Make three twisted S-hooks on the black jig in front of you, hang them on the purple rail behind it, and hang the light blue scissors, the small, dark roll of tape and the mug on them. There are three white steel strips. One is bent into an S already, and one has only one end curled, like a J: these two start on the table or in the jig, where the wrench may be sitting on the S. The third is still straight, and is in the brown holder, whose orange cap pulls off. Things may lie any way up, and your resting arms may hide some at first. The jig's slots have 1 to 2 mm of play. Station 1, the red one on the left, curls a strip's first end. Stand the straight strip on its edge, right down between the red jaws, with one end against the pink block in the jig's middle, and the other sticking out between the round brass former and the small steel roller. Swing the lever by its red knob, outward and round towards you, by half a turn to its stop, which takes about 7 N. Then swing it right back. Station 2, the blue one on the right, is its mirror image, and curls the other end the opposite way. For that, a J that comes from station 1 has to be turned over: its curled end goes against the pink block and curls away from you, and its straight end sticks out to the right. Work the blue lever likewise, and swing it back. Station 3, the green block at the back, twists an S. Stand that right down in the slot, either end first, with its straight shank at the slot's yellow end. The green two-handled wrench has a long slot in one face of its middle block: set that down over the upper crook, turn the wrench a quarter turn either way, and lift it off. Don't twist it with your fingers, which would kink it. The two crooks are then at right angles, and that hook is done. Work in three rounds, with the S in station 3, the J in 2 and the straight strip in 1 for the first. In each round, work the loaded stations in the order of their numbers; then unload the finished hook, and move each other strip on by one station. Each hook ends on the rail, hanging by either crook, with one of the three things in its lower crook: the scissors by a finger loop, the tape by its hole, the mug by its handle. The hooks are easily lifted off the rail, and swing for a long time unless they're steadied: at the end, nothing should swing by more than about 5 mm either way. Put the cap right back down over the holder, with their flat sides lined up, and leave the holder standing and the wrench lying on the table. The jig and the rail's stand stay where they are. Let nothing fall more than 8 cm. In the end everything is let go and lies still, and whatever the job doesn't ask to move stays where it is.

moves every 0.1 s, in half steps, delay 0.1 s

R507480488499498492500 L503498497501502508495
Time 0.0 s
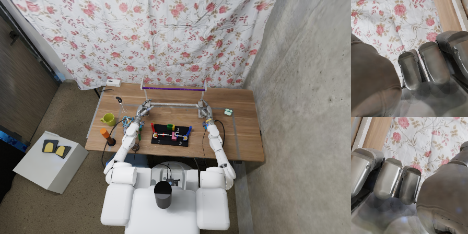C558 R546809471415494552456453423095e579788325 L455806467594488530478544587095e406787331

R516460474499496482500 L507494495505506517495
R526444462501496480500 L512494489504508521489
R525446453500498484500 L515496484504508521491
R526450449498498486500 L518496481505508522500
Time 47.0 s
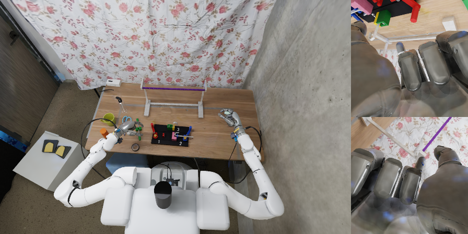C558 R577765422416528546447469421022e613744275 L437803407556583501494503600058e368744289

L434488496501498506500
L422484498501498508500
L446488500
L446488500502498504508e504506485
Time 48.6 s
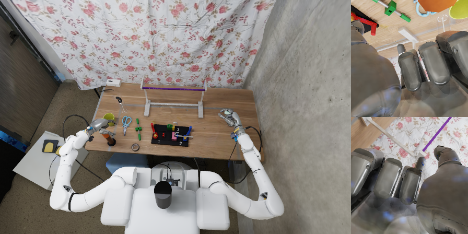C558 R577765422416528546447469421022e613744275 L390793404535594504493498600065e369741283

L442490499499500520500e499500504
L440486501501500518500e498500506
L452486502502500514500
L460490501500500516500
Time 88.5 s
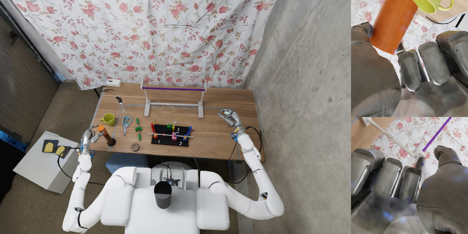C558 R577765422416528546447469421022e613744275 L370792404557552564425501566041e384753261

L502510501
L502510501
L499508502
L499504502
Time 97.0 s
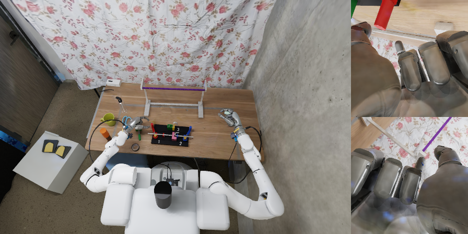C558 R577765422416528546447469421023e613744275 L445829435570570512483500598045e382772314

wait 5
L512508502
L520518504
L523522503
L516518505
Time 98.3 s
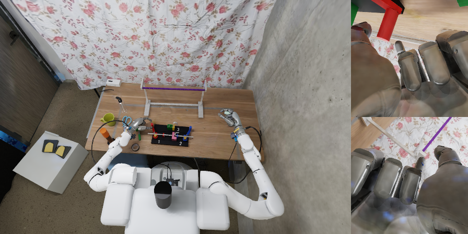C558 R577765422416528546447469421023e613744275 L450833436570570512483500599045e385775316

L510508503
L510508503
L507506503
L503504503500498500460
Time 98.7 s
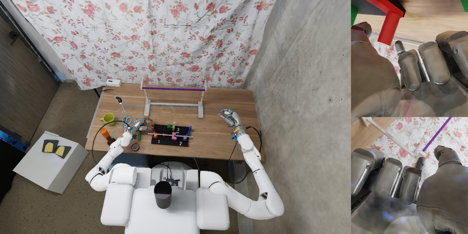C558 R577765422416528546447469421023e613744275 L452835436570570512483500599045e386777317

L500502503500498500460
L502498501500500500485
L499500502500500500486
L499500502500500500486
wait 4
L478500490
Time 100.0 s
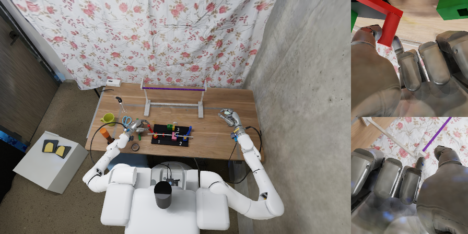C558 R577765422416528546447469421023e613744275 L445836432570570512483500599018e383774313

L459500436
L471500431
L479500427
L493500423
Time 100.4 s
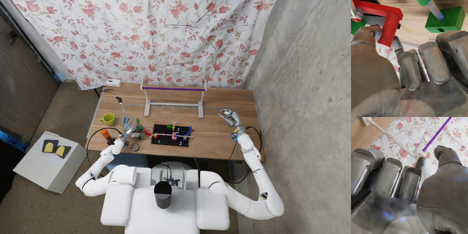C558 R577765422416528546447469421023e613744275 L438836420570570512483500598018e378768306

L503500423
L517500424
L527500425
L541500427
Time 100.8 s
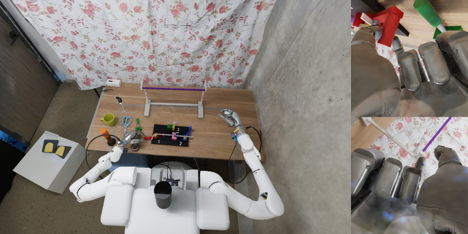C558 R577765422416528546447469421023e613744275 L438836407569571513482500598018e375762297

L551500431
L565500439
L574500444
L584500457
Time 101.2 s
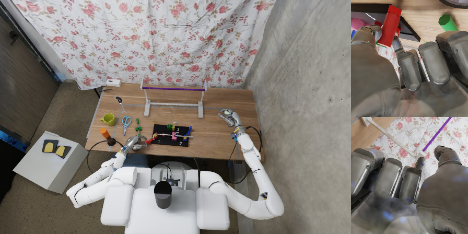C558 R577765422416528546447469421023e613744275 L446836397569571514482499598018e375760291

L583500474
L579498492
L572498504
L566498514
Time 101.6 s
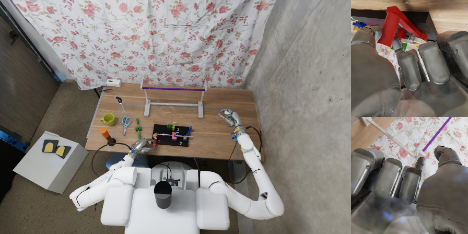C558 R577765422416528546447469421023e613744275 L462836392570571512483500599018e378764288

L562498522
L536498516
L512498507
hold
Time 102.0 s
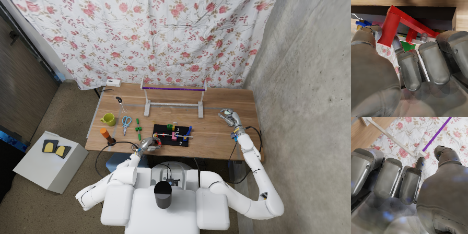C558 R577765422416528546447469421023e613744275 L471836394570570512483500599018e382770289

hold
L475500493
L450500483
L428500488
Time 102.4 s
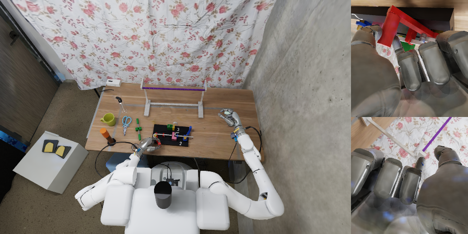C558 R577765422416528546447469421023e613744275 L469836393570570512483500599017e381768289

L420500497
L423500502
L425500519
L425500532
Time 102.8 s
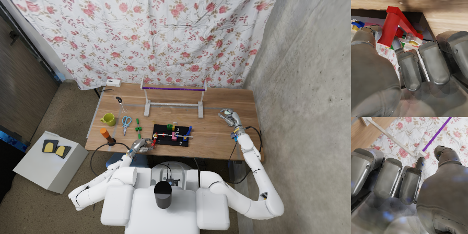C558 R577765422416528546447469421023e613744275 L456836392571570511484501599017e376762289

L429500538
L437500552
L447500563
L454500563
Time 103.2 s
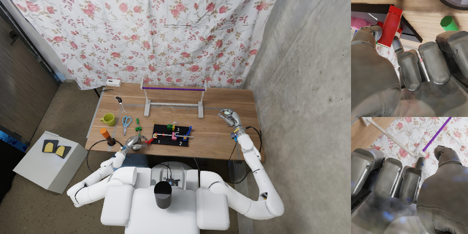C558 R577765422416528546447469421023e613744275 L443836400571570512483501598017e375761293

L474498564
L483498571
L489498571
L505498571
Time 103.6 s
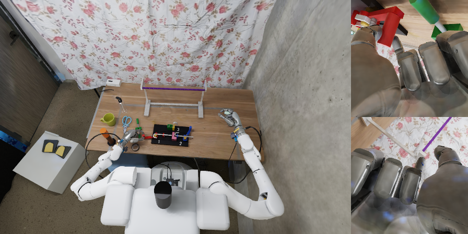C558 R577765422416528546447469421023e613744275 L437836413570570512483500598017e376765301

L516498572
L522498569
L533498560
L538498551
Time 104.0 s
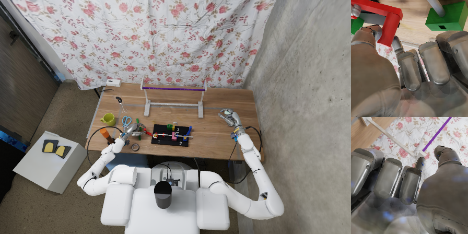C558 R577765422416528546447469421023e613744275 L440835426570570512483500598017e380771309

L537498540
L532500531
L521500519
L518500512
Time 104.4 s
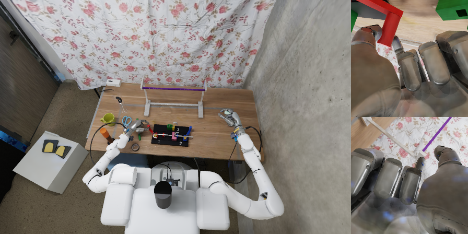C558 R577765422416528546447469421023e613744275 L446835433570570512483500599017e384775314

L517500511
L518500509
L517500508
L515500507
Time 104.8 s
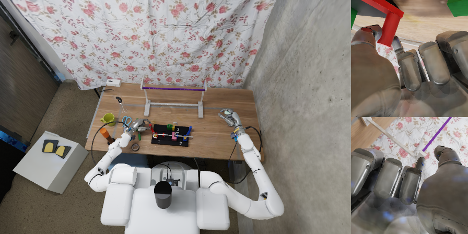C558 R577765422416528546447469421023e613744275 L450835435570570512483500599017e386776316

L513500506
L513500506
L511500506
L505500504
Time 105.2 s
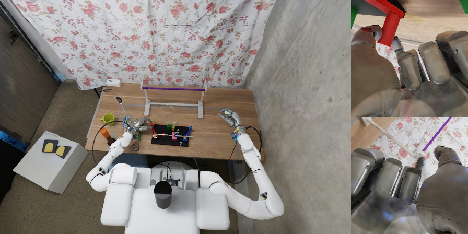C558 R577765422416528546447469421023e613744275 L452835436570570512483500599017e387777316

hold
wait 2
R487524503500500500506 L502500501502500501531
R475548506500500500506 L502500501502500501531
R468566505500498500508 L488486498500500500520
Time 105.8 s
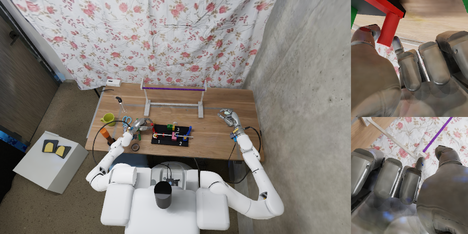C558 R575768422416528546446470421025e613745276 L453836437570571512483500599030e387777317

R467568506500498497507 L475474496
R465570508500498497500 L465470492
R476544504 L478484492
R479546504501490493500 L482484475503506505500
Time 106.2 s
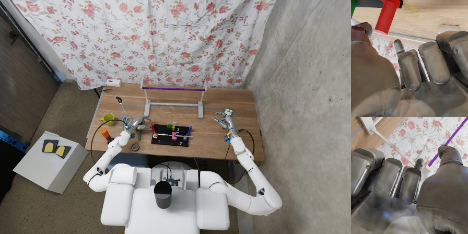C558 R569780423416530545447471420032e614747281 L449831437570570513483500598042e384774315

R472554509504482483500 L480476455504512508500
R472560509504482483500 L474472453505512509500
R472560509503484484508e495532535 L477478446506516512500
R468564508504482483508e491542534 L482482437507520513500
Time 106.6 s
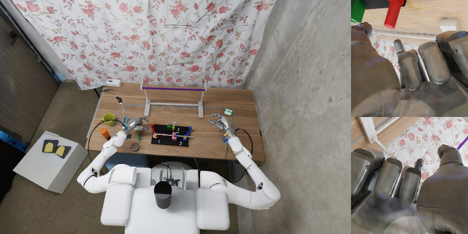C558 R563790424415538536454478414034e615748289 L445825430567573510490495599042e378768312

R466560514504482483500 L483484435509522515500
R466558514504484483505 L483488438509522515500
R464560512504482483500e484544536 L484490441506522515500
R463562511505482484500e480550535 L484490441506522515500
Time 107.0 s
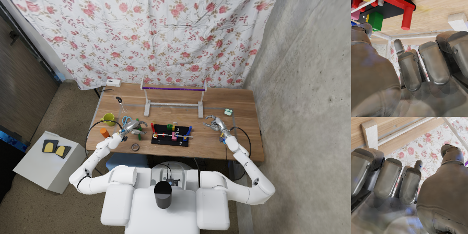C558 R556803425417548526463486408042e613755296 L442821418561579505506489599042e373759309

R463558514505482484500 L484490443509522515500
R460556514504482483500 L483494445509524515500e493480484
R463552514505482484500 L483496451507522513500e498494480
R462550513507480482500 L480494458510520513500
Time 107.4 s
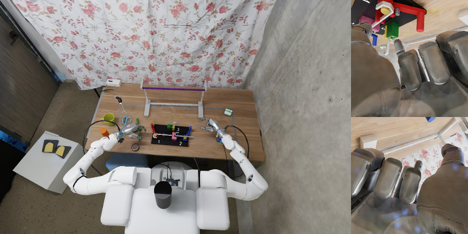C558 R548816427420558517474493404042e609764303 L440819407553585501524484596042e369752308

R459554513505480481500 L480494458510524516500
R467540512504484485500 L484498466507520513500
R474530510503486487500 L481500469509522515500e504510495
R477528510504486485500 L479504465512528517500e505518497
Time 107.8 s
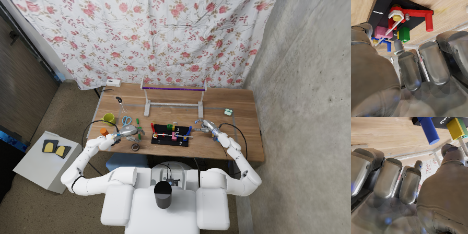C558 R541826428426567509487498401042e605769310 L436818399544590499540481590042e369749307

R484514507502492491500 L479500478515530517500
R493502505 L479498488516530518500
L481504495515530520500
L483510499513530518500e507510539
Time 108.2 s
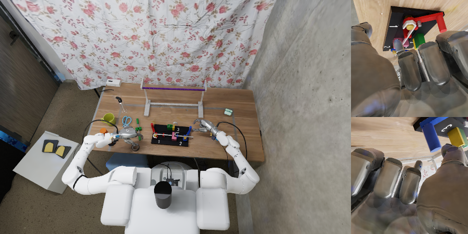C558 R539829429430571506491500400042e604771313 L432821394531595499561481577042e369751310

L484512510515532520500e509514549
L488512524516532518500
L491514537515532517500
L496516543515532517500
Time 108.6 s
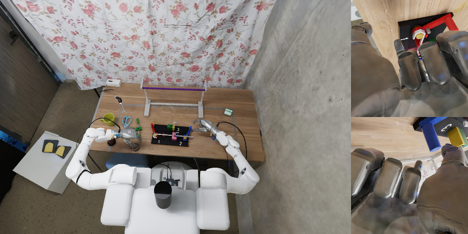C558 R539829429430571506491500400042e604770313 L428826394516599502580486558042e371753320

L500518557516532515500e519498582
L503518567517532514500e521488586
L498520563513528516500
L505514558511520512500
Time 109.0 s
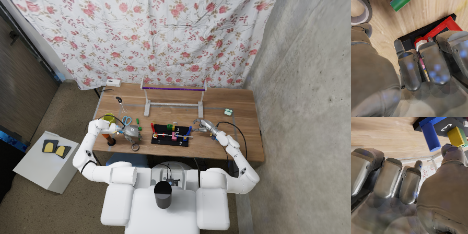C558 R539829429430571506491500400042e604770313 L426833403504600509592493538042e375754334

L509510546509516508500
L505510535505512507500e510480544
L505504519503508503500e502474530
L495504516503506505500
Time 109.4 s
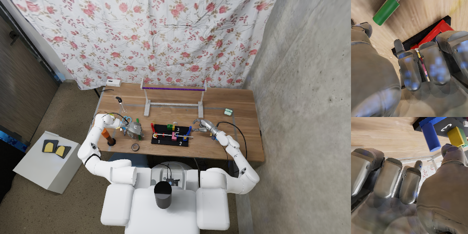C558 R539829429430571506491500400042e604770313 L427836411500599514596496528042e379753344

L493508515502506504500
L500508516502506504500
L503506515
L502506514502504501500e504482521
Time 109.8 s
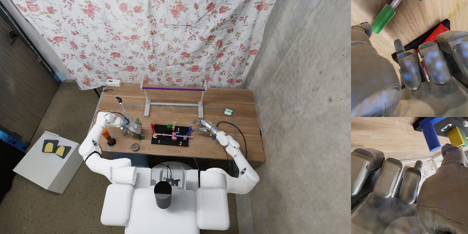C558 R539829429430571506491500400042e604770313 L427837414498599516597498524042e380751348

L500508513500504503500e504478521
L491508511501504506500
L495502509
hold
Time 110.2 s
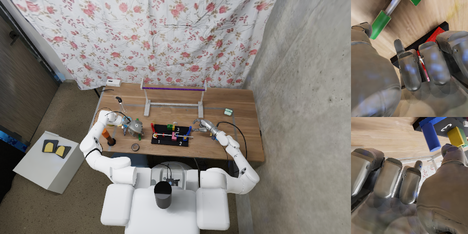C558 R539829429430571506491500400042e604771313 L427838416497599517598500521042e381749351

hold
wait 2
R492510501
R482518501
R478522502
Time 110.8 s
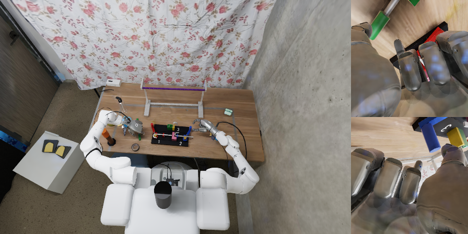C558 R537830429430571506491500400043e603771314 L427838417497598517598500521042e381749352

R483520502
R487516503
R493510502
R495510503
